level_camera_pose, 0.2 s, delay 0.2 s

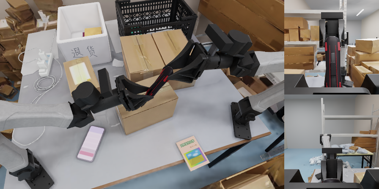R 82 388 359, -95 -17 -25, -26 0 97, 36. L 22 475 344, 94 -23 24, 25 0 -97, 32. Camera 766, 0 81 58, 100 0 0
R521597340405483475474500597036 L506619336594477524525500403032

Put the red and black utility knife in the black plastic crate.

R521597340405483475475500597014 L506619336594477524525500403055
